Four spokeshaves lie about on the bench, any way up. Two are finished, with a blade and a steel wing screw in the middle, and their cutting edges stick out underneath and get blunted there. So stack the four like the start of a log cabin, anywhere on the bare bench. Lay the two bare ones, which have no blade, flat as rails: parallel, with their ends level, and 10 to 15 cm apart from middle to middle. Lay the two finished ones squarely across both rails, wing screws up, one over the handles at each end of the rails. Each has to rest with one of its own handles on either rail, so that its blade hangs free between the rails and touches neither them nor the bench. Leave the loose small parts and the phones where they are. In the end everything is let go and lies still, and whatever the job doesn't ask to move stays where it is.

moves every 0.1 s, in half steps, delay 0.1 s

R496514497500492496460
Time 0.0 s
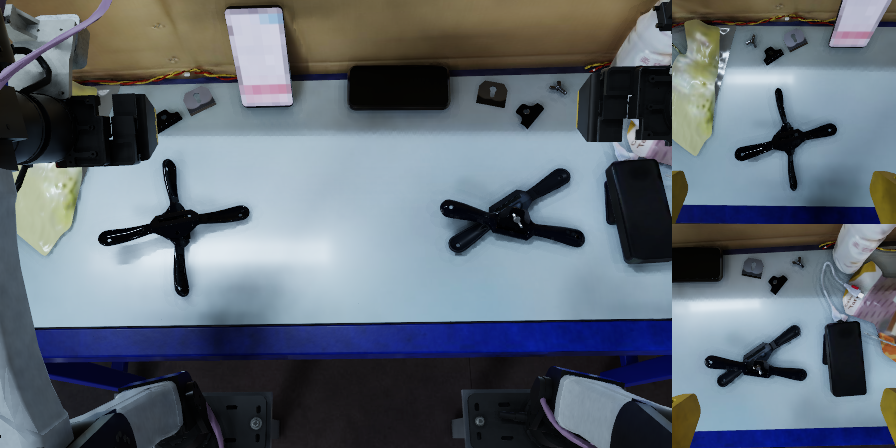C571 R571637326499588547600501500094 L434638324500590544600499502094

R491528496500482491460
R483554489497466481472
R477564485500452473493
R471576483503438467500
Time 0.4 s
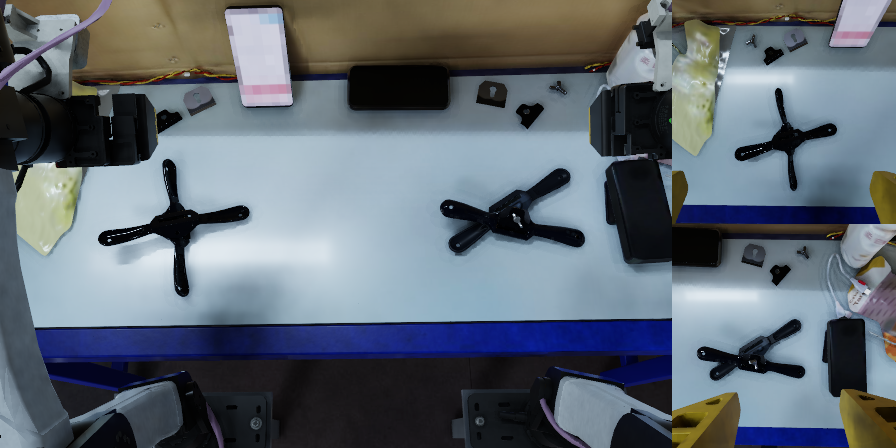C571 R569644325499590544600497509050 L434638324500590544600499502094

R471584488503430462500
R470588490504424460500
R470588495506420459500
R472588494508420458500
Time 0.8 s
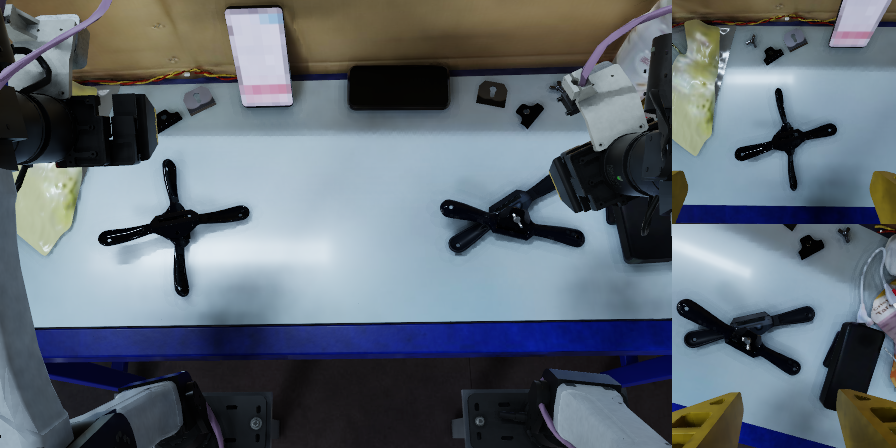C571 R564660321498592540589483542049 L434638324500590544600499502094

R473588496508420458500
R473588496508420458500
R473590496508420458500
R474582498507426461500
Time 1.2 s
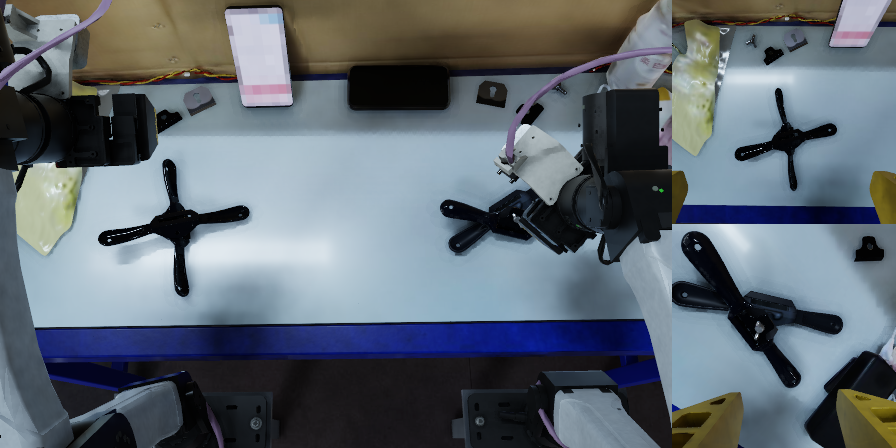C571 R558679317500593538556469576049 L434638324500590544600499502094

R478572500507432465500
R485552510508446471500
R491542513508456476500
R496530518505472484500
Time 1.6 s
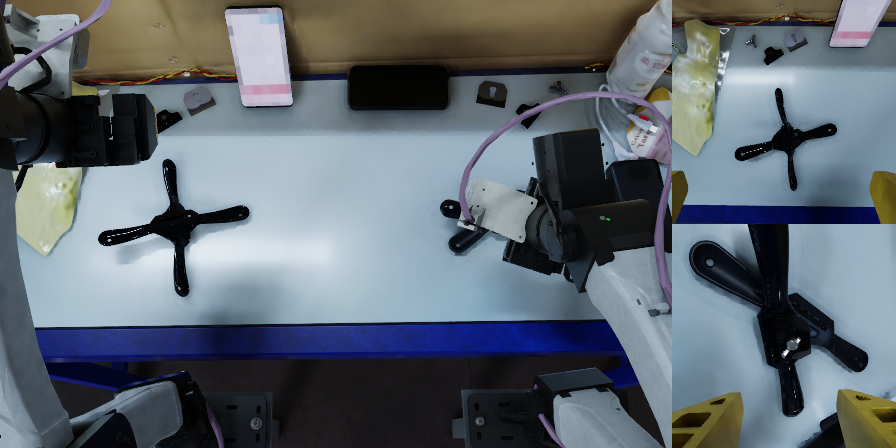C571 R555690316501592539529463588049 L434638324500590544600499502094

R499528516503484489500
R501518511502492495500
R500510504501494497500
R500504500
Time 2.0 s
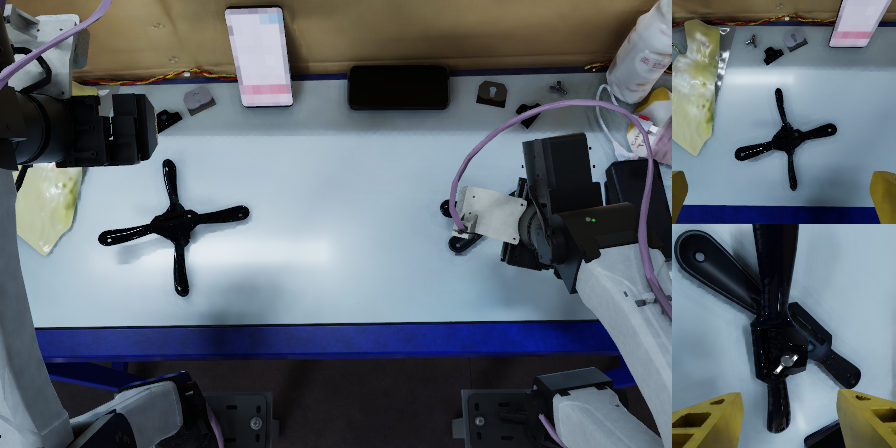C571 R554693318502591541520459589049 L434638324500590544600499502094

R500506496
R501506493
R501506493
R501508493
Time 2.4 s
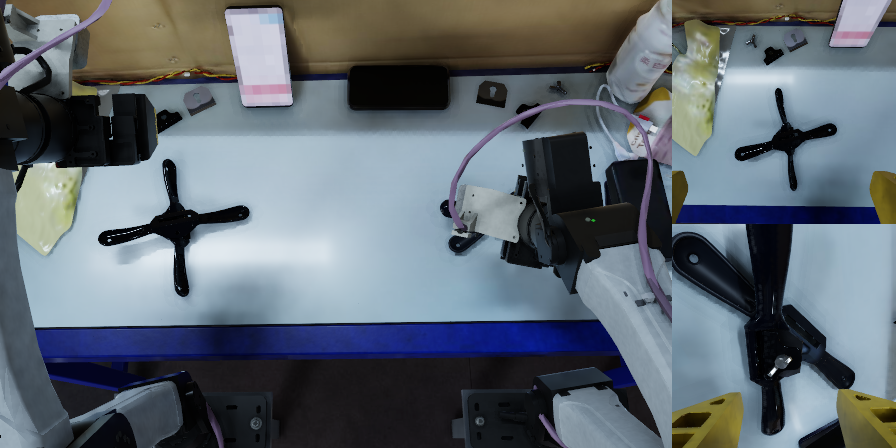C571 R554693319502591542519458589049 L434638324500590544600499502094

R500508491
R500508491
R500508491
R502508490
R502508490
R500508491
R500508491
R502508490
R502508490
R500508491
R500508491
R502508490
R502508490
R500508491
R500508491
R502508490
R500508491
R500508491
R501514493496500502505
R501520493496500506505
R503524492497500511500
R502526495497500513500
R498524496498500514500
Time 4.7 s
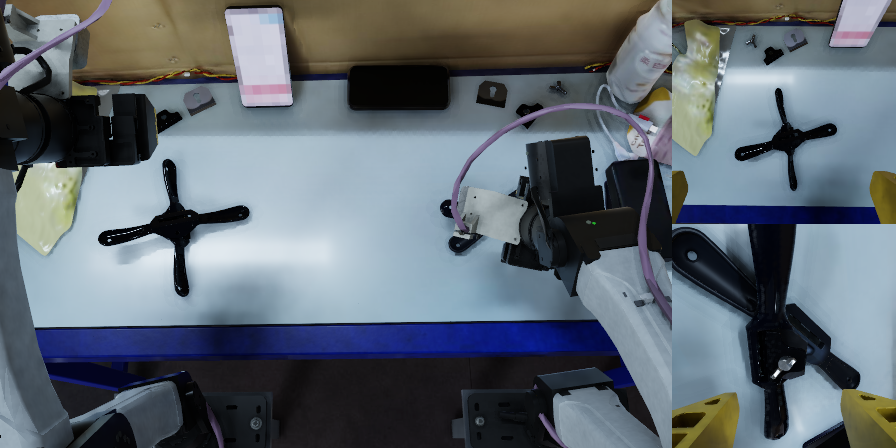C571 R555695319501591542521458589053 L434638324500590544600499502094

R493522499499498516500
R493522499500498518500
R492518497501496515500
R490520498499496512500
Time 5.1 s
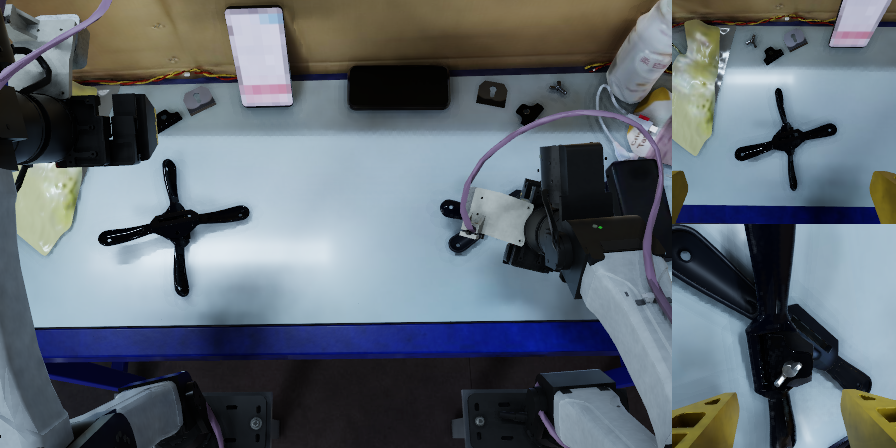C571 R556698319496590543525459588053 L434638324500590544600499502094

R487518502499496507500
R491520505498496505500
R491522505
R492522502
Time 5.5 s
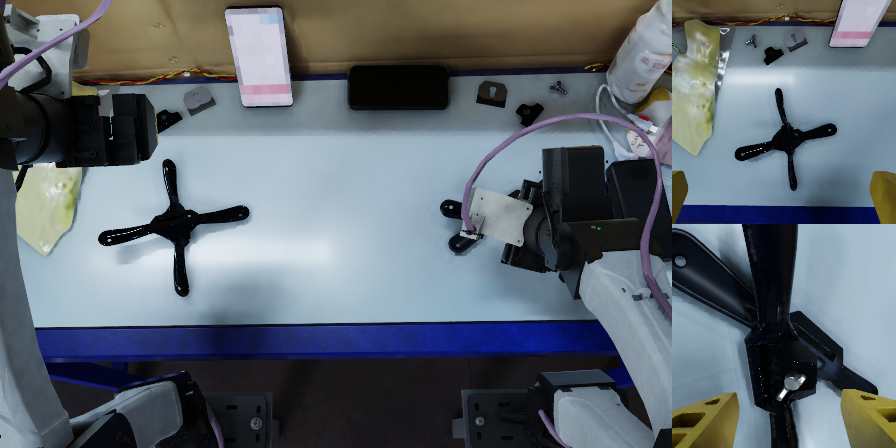C571 R555700320494590544525459588053 L434638324500590544600499502094

R492522502
R492522502
R490522503
R490522503
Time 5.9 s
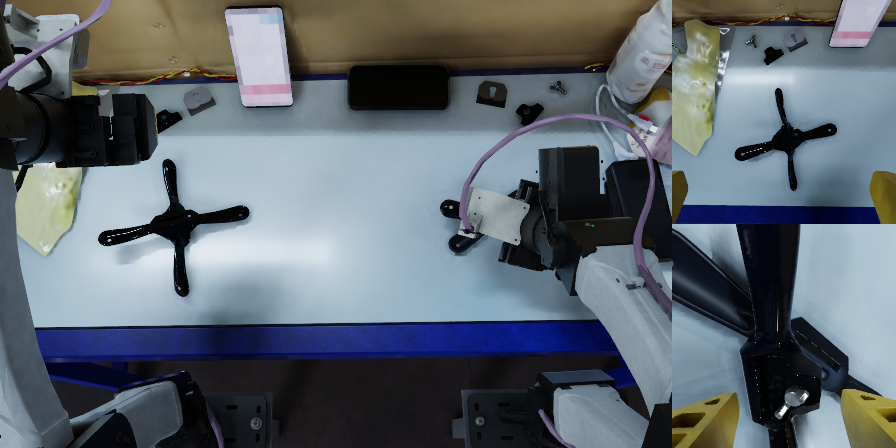C571 R555703321494590544525459588053 L434638324500590544600499502094

R492522502
R493518499
R492512497
R494508496
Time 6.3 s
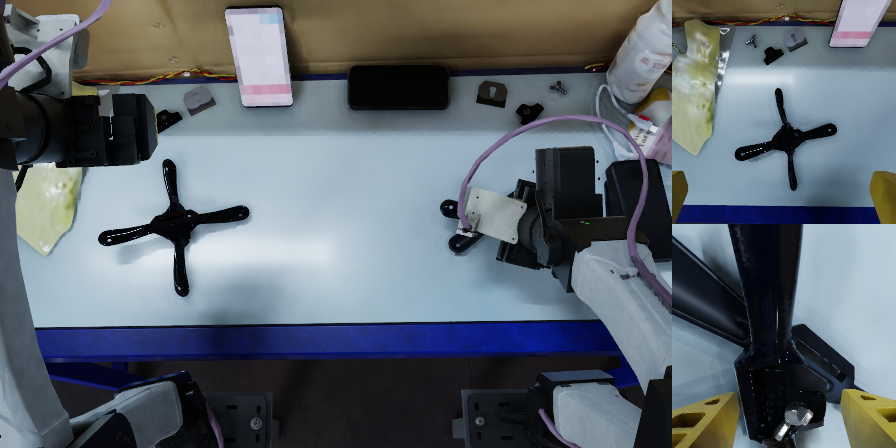C571 R555705322494590544525459588053 L434638324500590544600499502094

R493508495
R494508492
R493508490495498503500
R493508490495498503500
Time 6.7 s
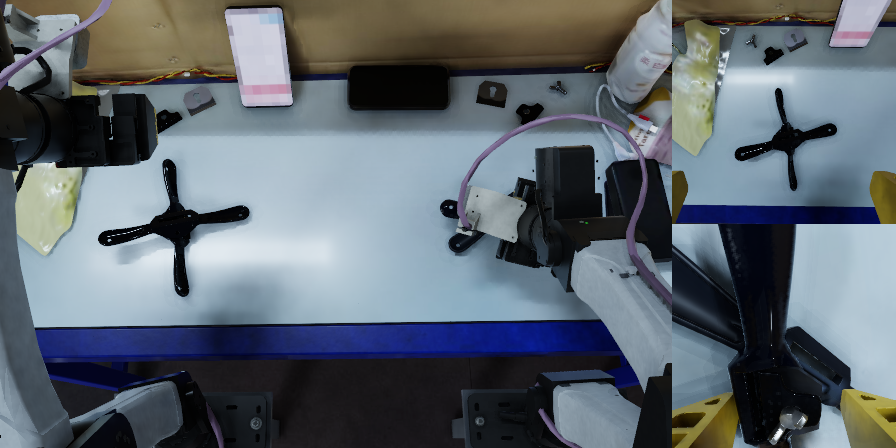C571 R555705323494589545525458587053 L434638324500590544600499502094

R493508490495498503500
R493508490495498503500
R493508490495498503500
R493508490495498503500
R495506489
R495506491
R498506492
R498504492
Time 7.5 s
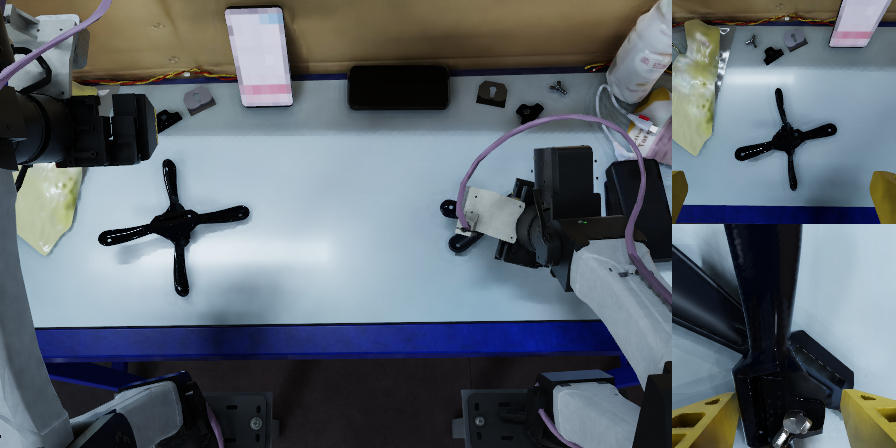C571 R554705323493589544525459588053 L434638324500590544600499502094

R498504492
R498504492
R498504492
R498504492
R499504494
R500504496
R500502496
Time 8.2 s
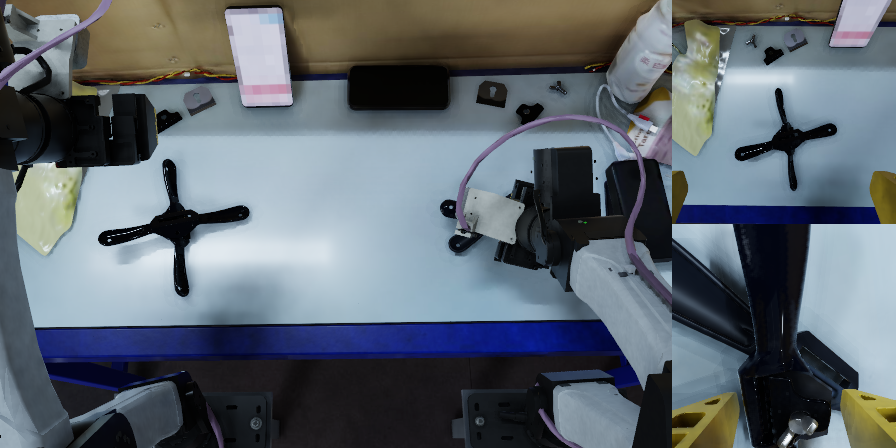C571 R554706322492590543524460588053 L434638324500590544600499502094

hold
hold
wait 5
R501500502501500502460 L518510500498504501460
R501500502501500502460 L537520497495510503460
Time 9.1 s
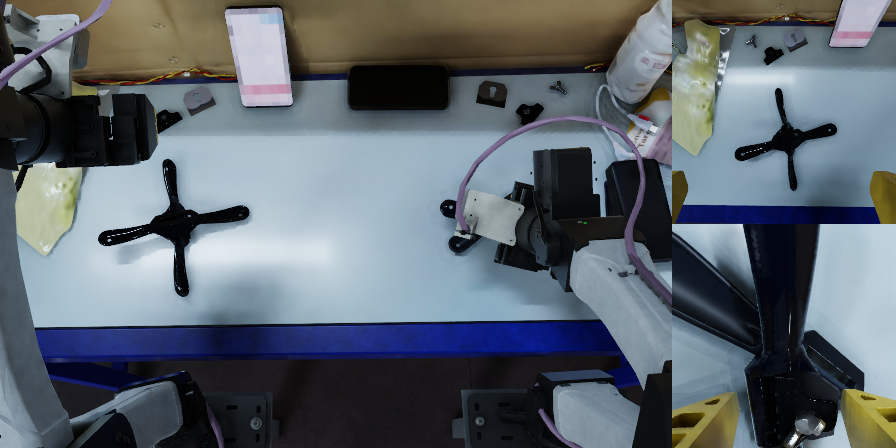C571 R554706322492590543524460589047 L434638324500590544600499502085

R500488500500500500460 L570536496491518505467
R497478499500500500460 L589542495492522506487
R500454500500500500460 L608550492490526507493
R500432504 L617556492491526509500
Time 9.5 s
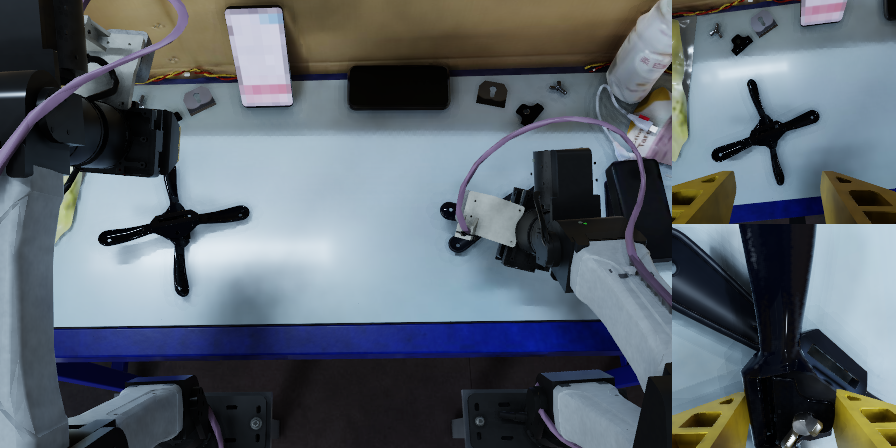C571 R554706320492591541524462589041 L447646323504593536599501487043

R501404520507506501490 L621560495489526510500
R502390526508512503490 L623564498489524510500
R518396527504524503490 L621568504488524511500
R533408526498532501490 L623572504486524512500
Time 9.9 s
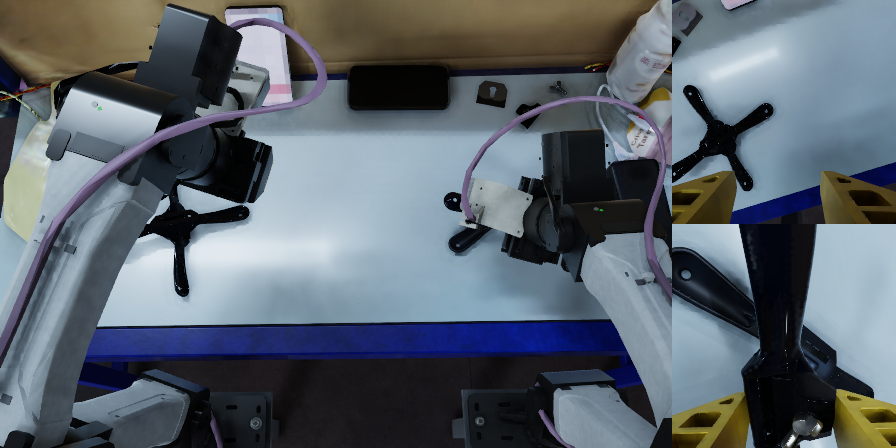C571 R554695321492591540527463589041 L469656321506596528594504465043

R557440529496536500490 L624570502488524511500
R577468537495540498490 L626570501487526509500
R588488540493540499490 L626566501488526508500
R588490545495538498490 L630560503488528508500
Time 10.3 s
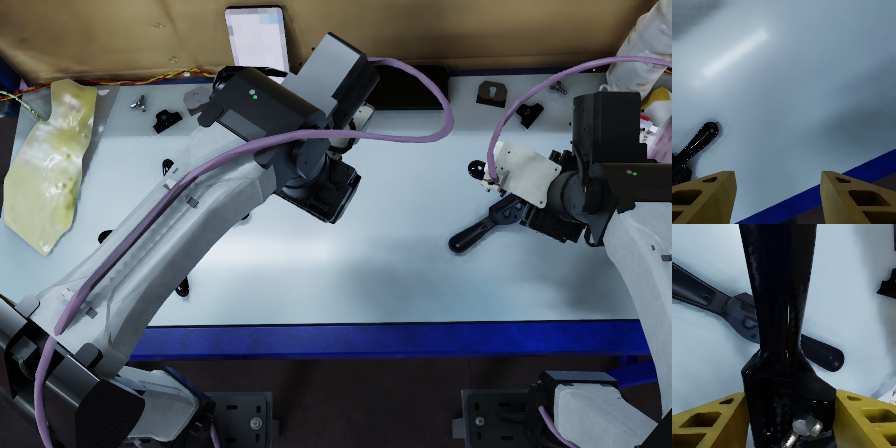C571 R562688324497593536543469585041 L491669319503599516585505448043

R585482553501538497490 L635556505489530505500
R586478559503536496490 L638556502487532505500
R588480558503536496490 L636560498485532505500
R590482557500538496490 L636562494483534506500
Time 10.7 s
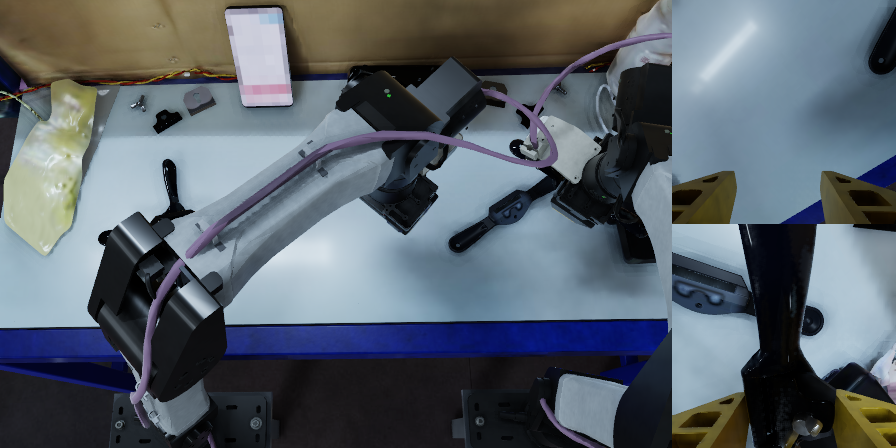C571 R574690329502596529559475576041 L513681320500600509574506433043

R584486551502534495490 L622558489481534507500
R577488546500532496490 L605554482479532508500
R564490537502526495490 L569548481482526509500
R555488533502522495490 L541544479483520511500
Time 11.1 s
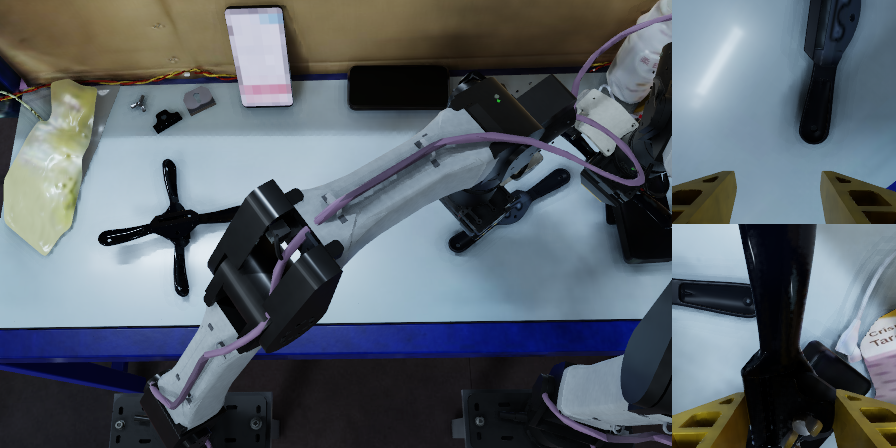C571 R585691335506597525572478566041 L535692321500600504562503421043

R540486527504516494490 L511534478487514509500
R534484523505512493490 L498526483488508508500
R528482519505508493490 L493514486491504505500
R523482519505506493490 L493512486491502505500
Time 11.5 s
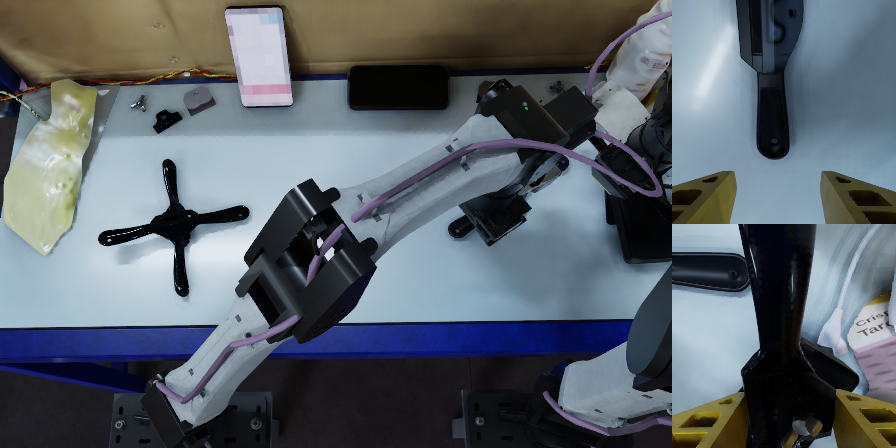C571 R589692337508597523576479561041 L540696320498600500556502417043

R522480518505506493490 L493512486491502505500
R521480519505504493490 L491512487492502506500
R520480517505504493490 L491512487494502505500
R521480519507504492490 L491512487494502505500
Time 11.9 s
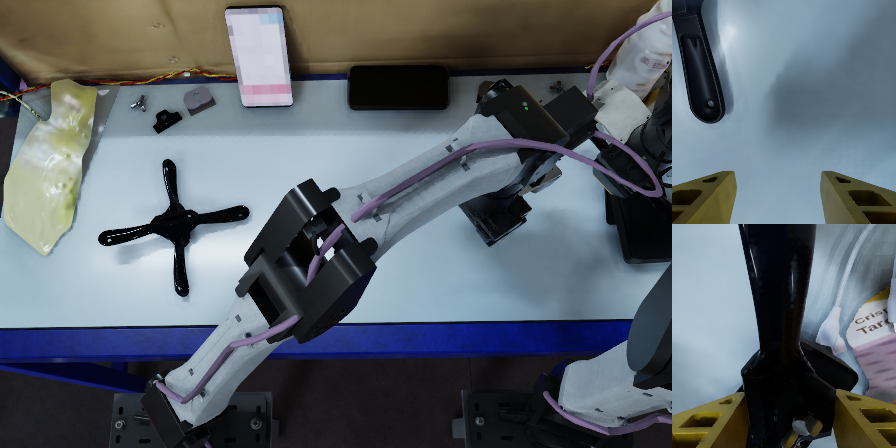C571 R589692337508597522577480561041 L540696320498600500556501417043

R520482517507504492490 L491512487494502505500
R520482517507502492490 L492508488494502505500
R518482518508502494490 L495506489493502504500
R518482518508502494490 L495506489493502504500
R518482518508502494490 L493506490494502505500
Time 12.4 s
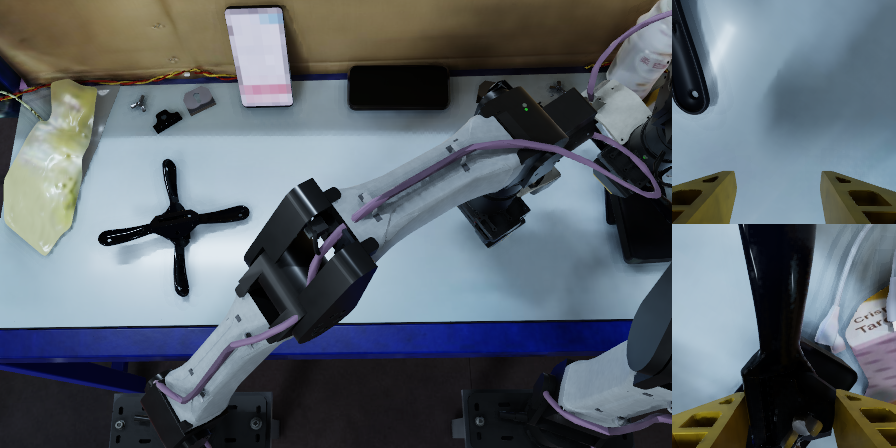C571 R589692337509597522577479560041 L539697320498600500556501417043

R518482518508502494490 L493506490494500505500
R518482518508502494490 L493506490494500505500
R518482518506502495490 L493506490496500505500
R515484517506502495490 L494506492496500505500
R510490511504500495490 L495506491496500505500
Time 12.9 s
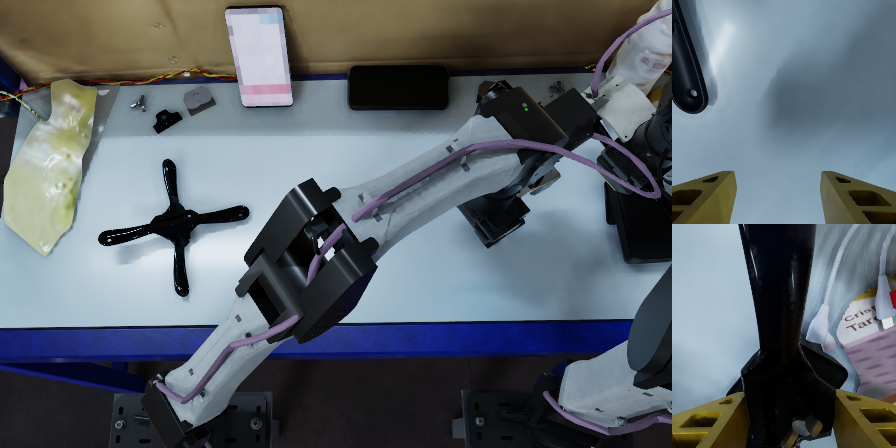C571 R591691338510597524577477559041 L539697320497600499556501417043

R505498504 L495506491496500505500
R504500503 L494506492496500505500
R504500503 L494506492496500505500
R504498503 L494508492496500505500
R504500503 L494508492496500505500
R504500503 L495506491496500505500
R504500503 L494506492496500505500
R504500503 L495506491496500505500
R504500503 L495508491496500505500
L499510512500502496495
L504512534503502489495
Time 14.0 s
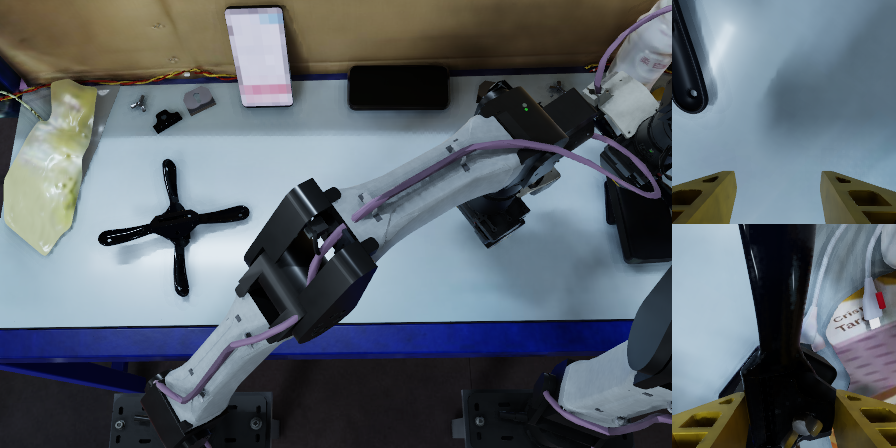C571 R591690339511596525577476559041 L539697320498600499556501417042

L511516571512504476500
L519510603522504464500
L519506607523504461500
L527490596525504460500
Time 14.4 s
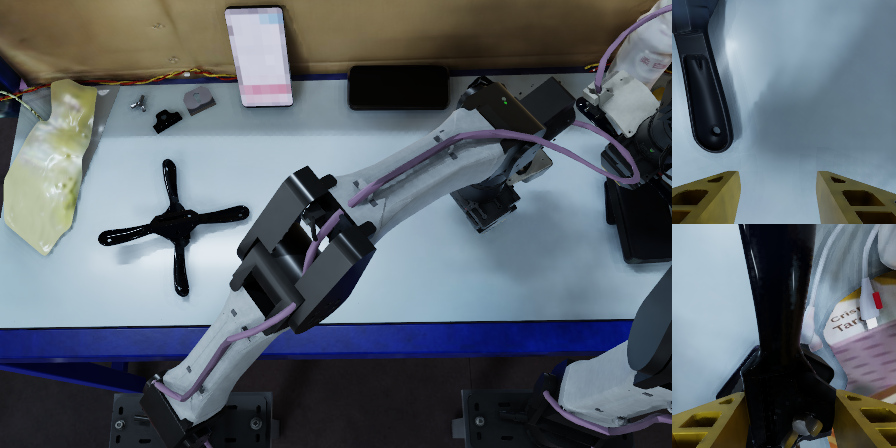C571 R592690339512596525577475559041 L538704330506600504555500417039

L535474568521506467500
L535468547519506470500
L527464527513506478500
L518466513508504485500
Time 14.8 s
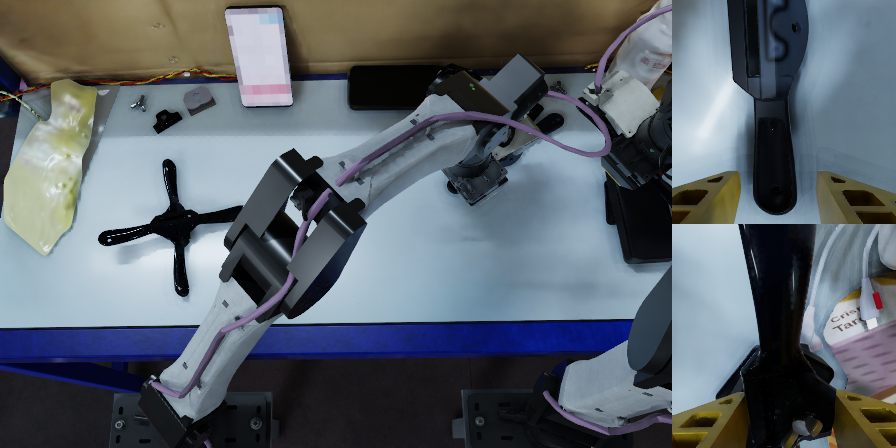C571 R592690339511596525577475559041 L541706339516598511555500416039

L515464508505504488500
L512464505504502491500
L510464506504502491500
L510464506504502491500
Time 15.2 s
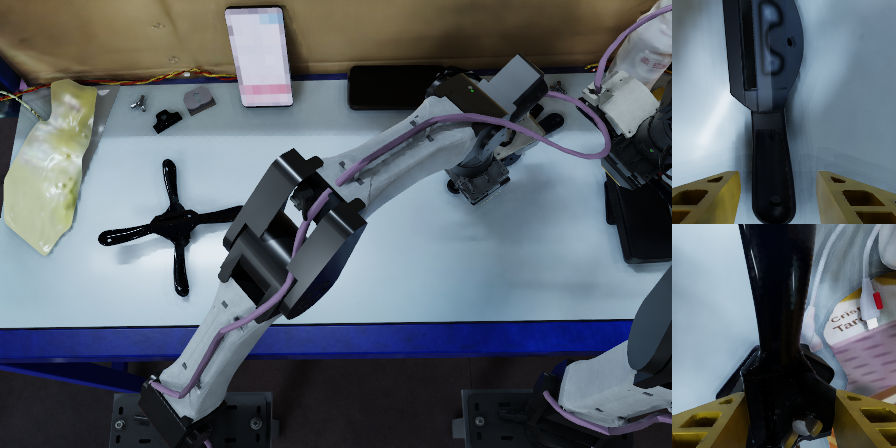C571 R592690339511596525577475559041 L542706339518598512553500415039

L510464506504502491500
L510464506504502491500
L510464506504502491500
L510464506504500491500
L510464506504500491500
L510464506504500491500
L509464504504500491500
L509464504504500491500
L509466504504500491500
L507472505503500492500
L506476504502500495500
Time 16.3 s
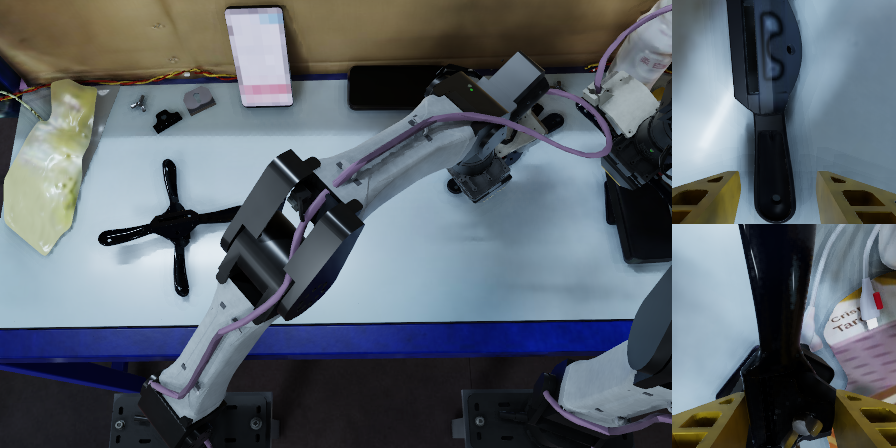C571 R592690339511596525577475559041 L542705339520597513553500415039

L505478502
L504478503
L504478503
L504478503
L504478503
L505478502
L504478503
L504480503
L504482503
L504484503
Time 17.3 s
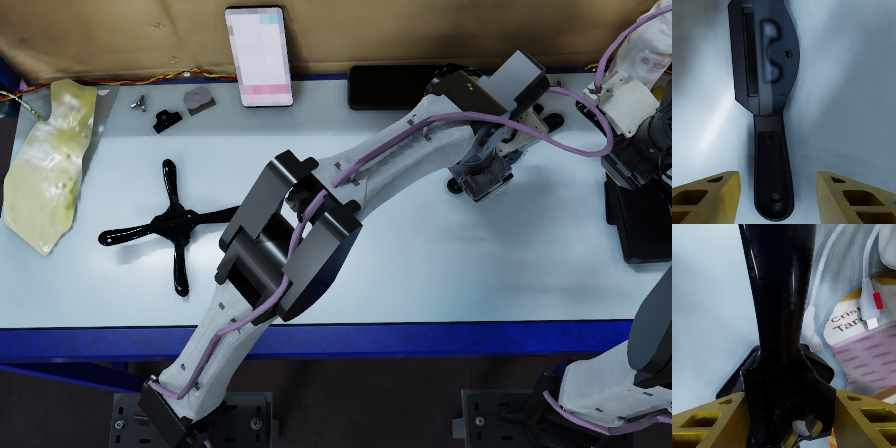C571 R592690339511596525577475559041 L543704339521597513553500415039

L504484503
L505490506502498495500
L507494510504498494500
L509498513504496491500
L510504515506494490500
L507510514506494490500
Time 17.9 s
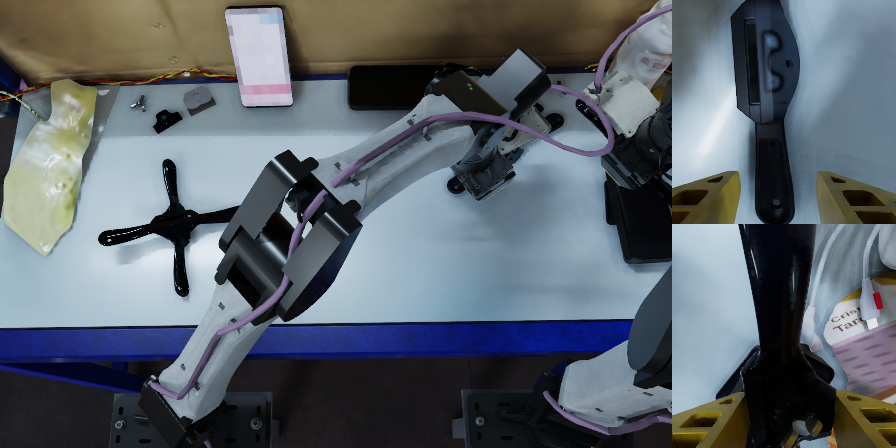C571 R592690339511596525577475559041 L544703340523596514553500415039

L505508513504494491500
L505506513504494494500
L506504512504496494500
L505510511502496495500
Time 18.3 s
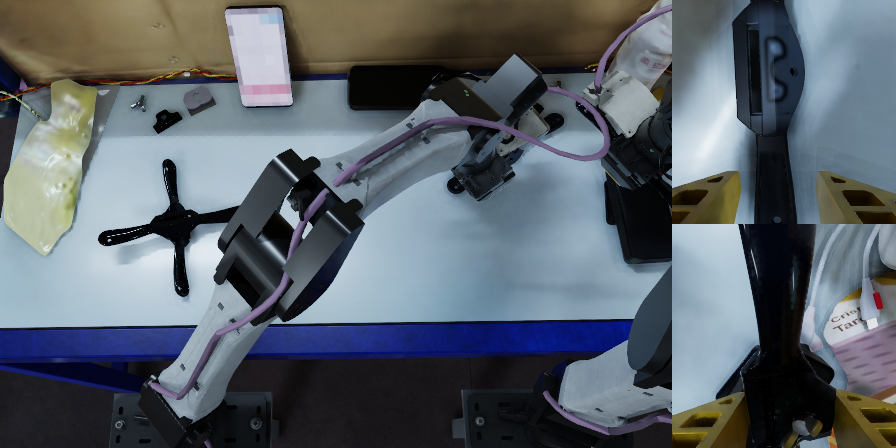C571 R592690339511596525577475559041 L544705341525595516554500416039

L505516509
L504524507
L504530507
L503536505
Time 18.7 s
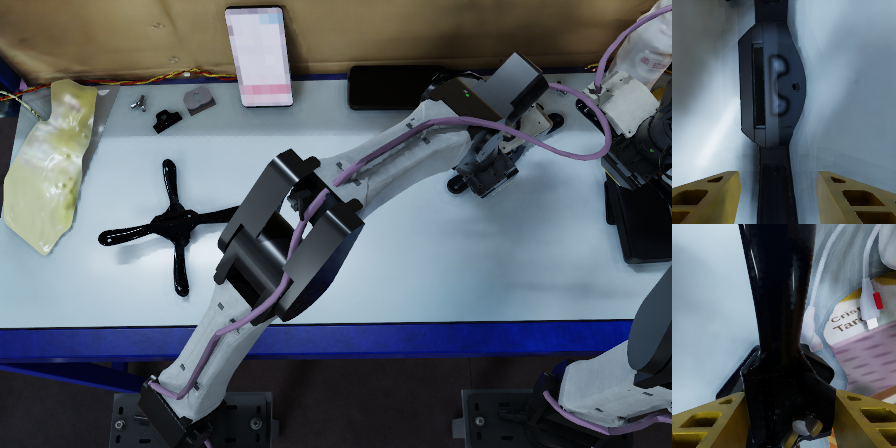C571 R592690339511596525577475559041 L546705343527594518554500416039

L500538504
L499538503495496503500
L496540502496498505500
L496540500496498505500
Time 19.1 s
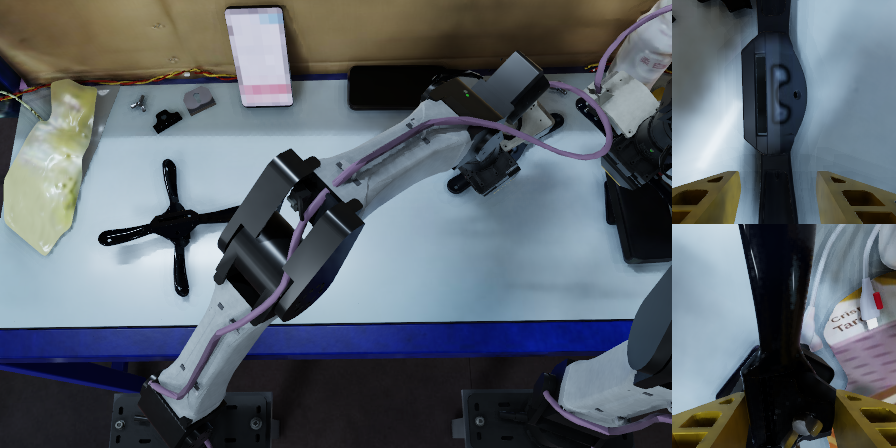C571 R592690339511596525577475559041 L547705343529594519555501416039

L496540500496498505500
L496540500496498505500
L496540500494498505500
L496540500494498505500
L496536500496498505500
L496524500
L496518502
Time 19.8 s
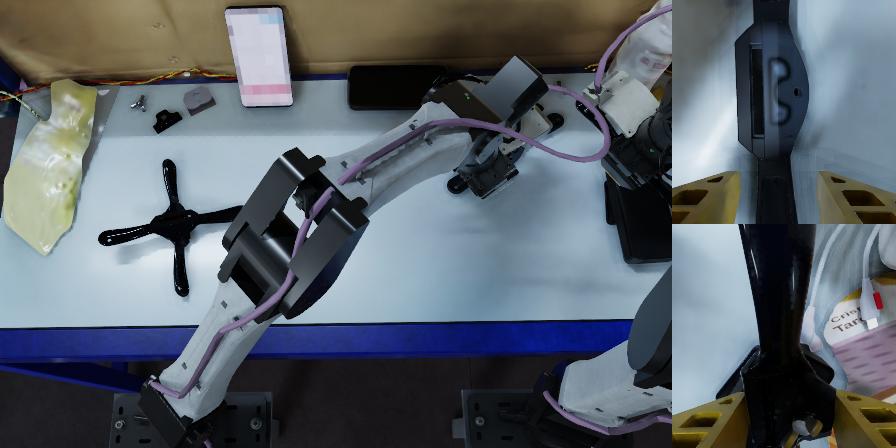C571 R592690339511596525577475559041 L546707343527595518555500416039

L496520502
L496520500
L496520500
L496520500
L496520500
L496520500
L496520500
L496520500
L496520500
L496520500
L496518500
L496514500
L497506499
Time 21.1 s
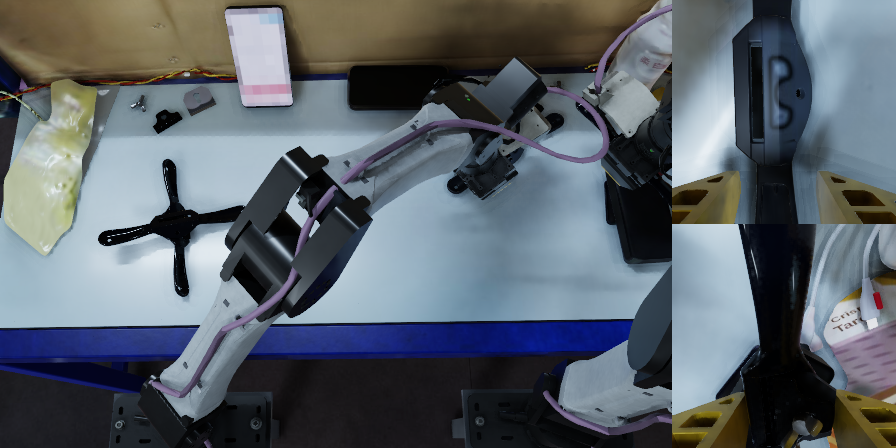C571 R592690339511596525577475559041 L546709343527595518555500417039

hold
hold
R499498498 L497502499498500501461
R498496496500502500490 L497502499498500501461
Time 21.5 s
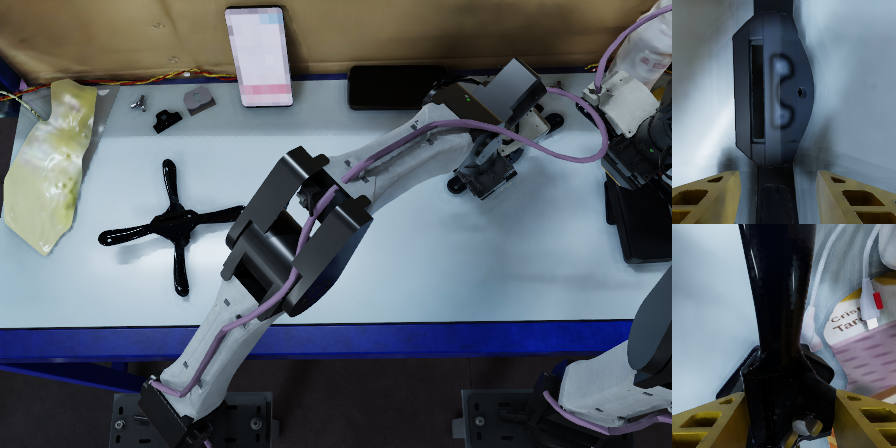C571 R592690339511596525577475559041 L546709343527595518555500417029

R499492494498504501490 L497482499498500501480
R499490489 L497460499498500501480
R500484487497508499490 L497422499498502501480
R502480486499510498490 L497384499500506500490
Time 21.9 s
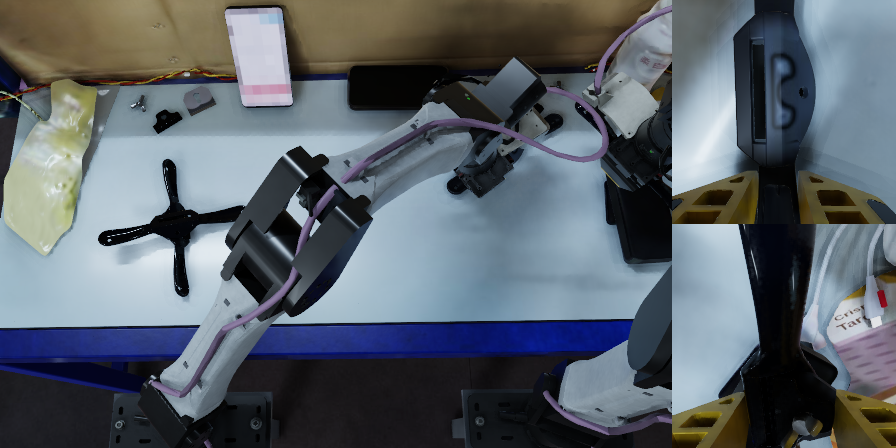C571 R591690338511596524577476559041 L546708343525595516555500417020

R502474486501510497490 L468370503503518496490
R502470486501510497490 L435370500504530495490
R503464485504510498490 L385400489503538496490
R503462485504510498490 L359414489504544495490
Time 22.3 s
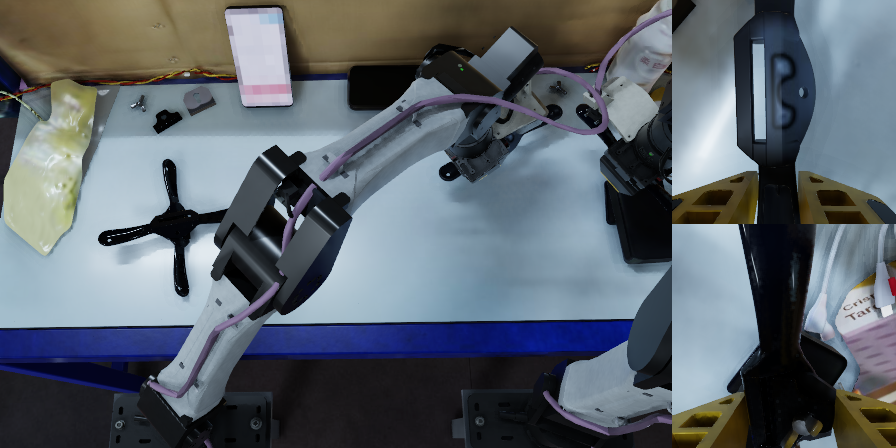C571 R591690336511597521579478557041 L539698343524596512550498414020

R503462485504510495490 L355430484507550492490
R503462485504512495490 L366440488508554489490
R503464483503512496490 L373450484510556488490
R503464483503510496490 L376452485509558487490
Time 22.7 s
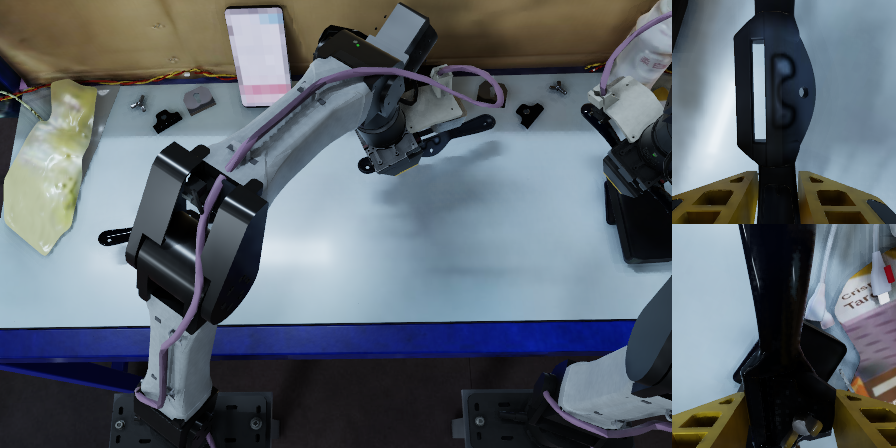C571 R591688335512597521581479554041 L512694342524597505536496407020

R503464483503510496490 L388478483509560487490
R503464483503510496490 L399502482509560487490
R503462483503512496490 L445532481510552488490
R504464482503512496490 L486546485510544488490
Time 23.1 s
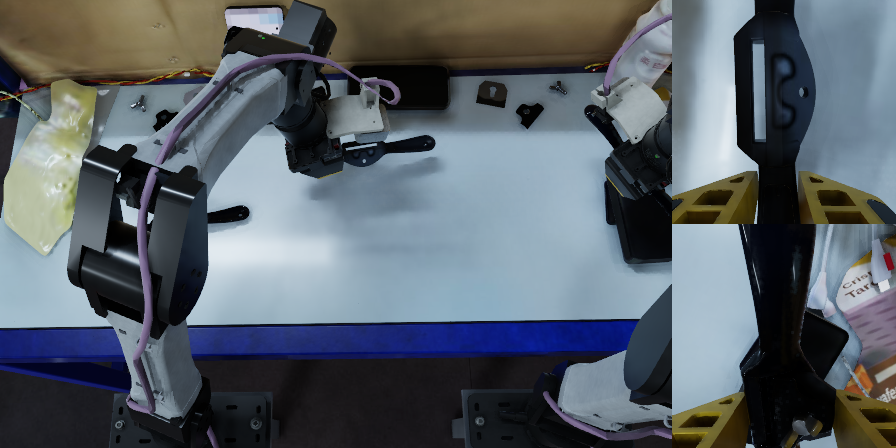C571 R591686333513597519583479552041 L490698341525597498517493402020

R504464482503512496490 L516534496512532485490
R504466482503510496490 L528528506512522485490
R503470485503508496490 L528520506509514487490
R503472487503508496490 L524514503505510488490
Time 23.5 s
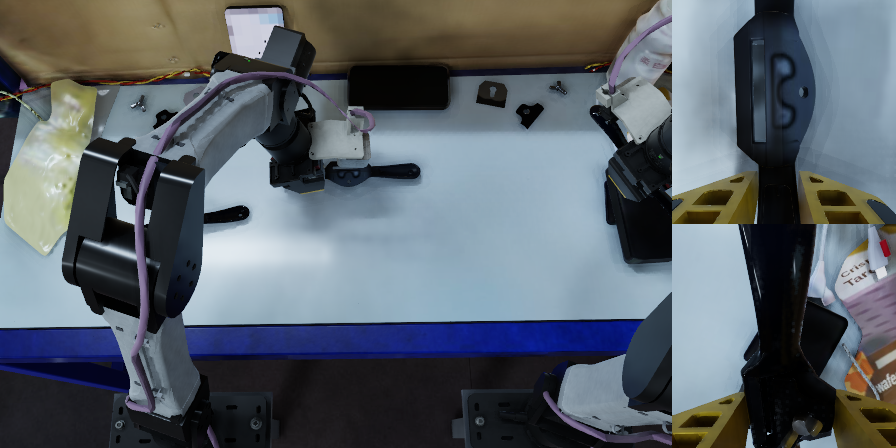C571 R591683331513597518585479549041 L487706340526597498505496400020

R503474489503506496490 L522504500503508489490
R503474492504506495490 L518502495501508493490
R504476494504506495490 L514500493499506494490
R504476495505504497490 L513498491499506494490
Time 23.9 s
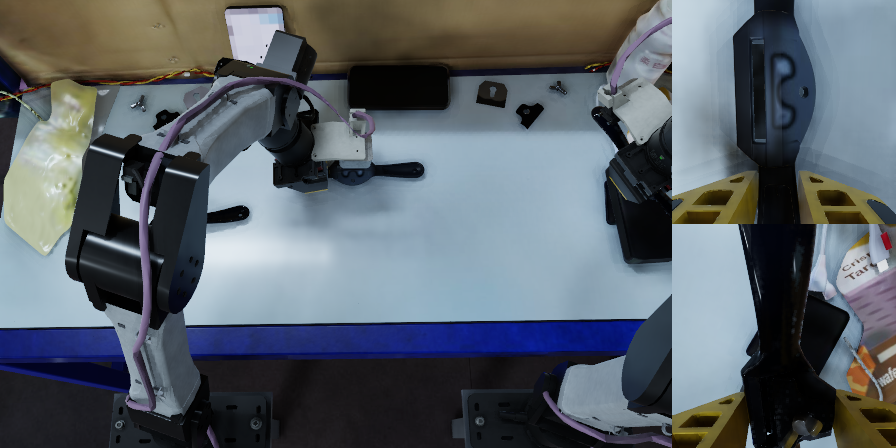C571 R591683330514598517585480548041 L488708341529596500504499400020

R503478496505504497490 L511496490498506496490
R503478496505504497490 L510496488498506496490
R503478496505504497490 L510496488498506496490
R503478496505502497490 L510496488498506496490
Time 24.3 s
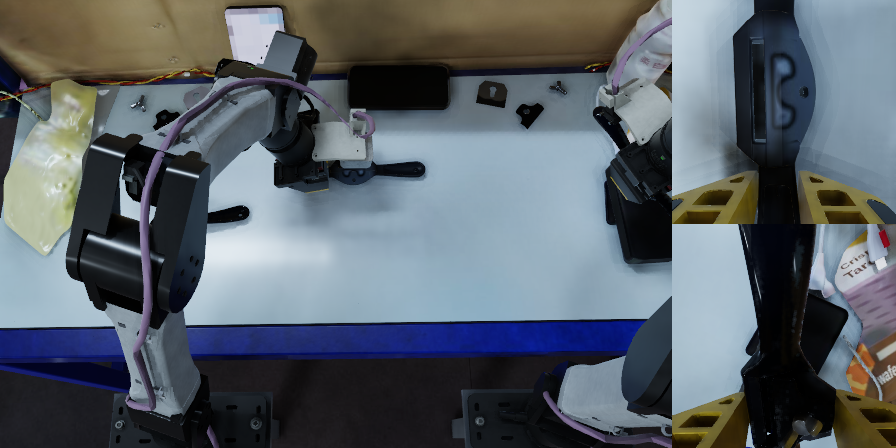C571 R591683330514598517586480547041 L488709342529596500503499400020

R503478496505502497490 L510496488496506497490
R503478496504502495490 L510494488496506497490
R501478497504502495490 L510494488496506497490
R501478497504502495490 L510494488496506497490
R501478497505502497490 L510494488496506497490
R501478497505502497490 L510494488496506497490
R501478497505502497490 L508494489496506497490
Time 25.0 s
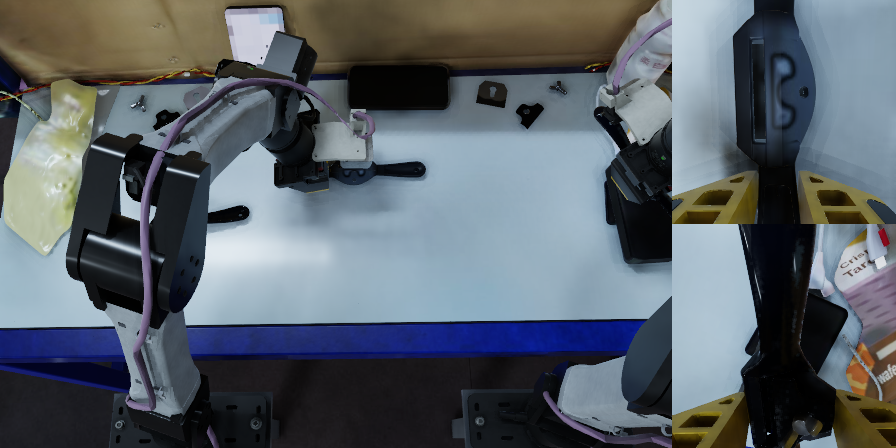C571 R592683330514598517586480547041 L488709342530595500503499400020

R501478497505502497490 L507494492
R501478497504502495490 L506494495
R501480497504502495490 L505494497
R502488499 L504492498
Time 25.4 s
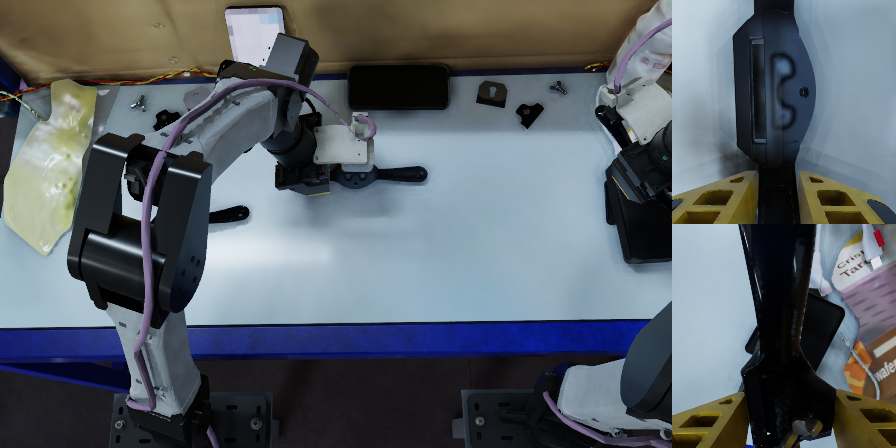C571 R592681329514597518586478547041 L489709340530595498501498400020

R500494500 L504494500
L504492500
L504492500
L504492500
L504492500
L504492500
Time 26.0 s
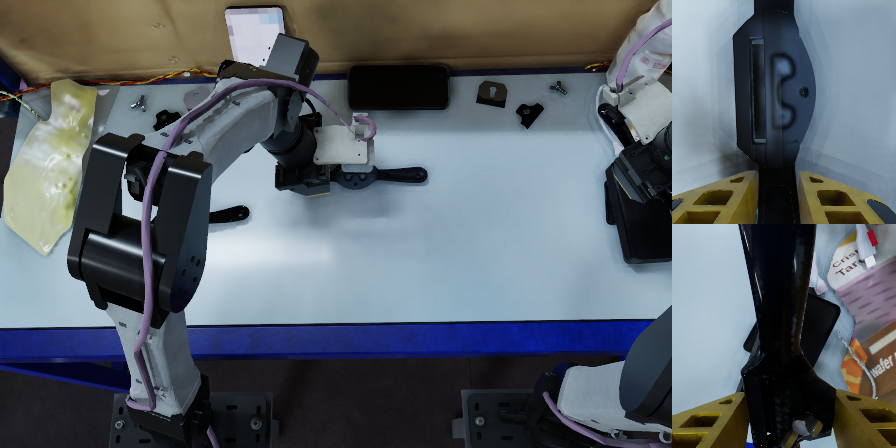C571 R592680329515597519586478546041 L489709340530595498501498400020

L504492500
L503492501
L504494503
L503494505
